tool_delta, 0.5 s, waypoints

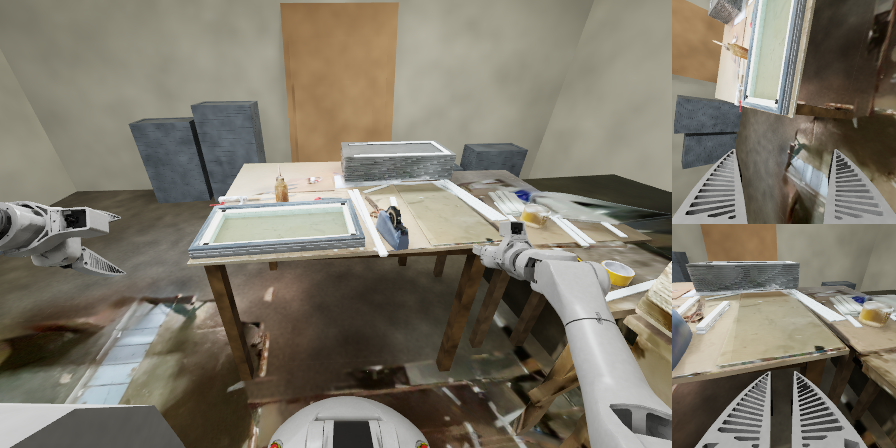R 460 515 709, 10 47 88, 99 0 -11, 25. L -505 352 507, -6 67 74, 23 73 -64, 119. Base. Camera 573, -1 51 86, 100 1 0

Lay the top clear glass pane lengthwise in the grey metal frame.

R500500500500500500501 B524500502
